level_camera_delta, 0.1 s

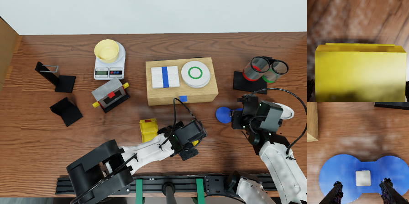R 329 723 217, 0 79 62, 100 0 -1, 35. L 120 776 113, 36 92 17, 41 0 -91, 89. Camera 799, -3 94 35, 100 3 0

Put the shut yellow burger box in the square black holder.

R500500500500500500501 L500502501500500499495
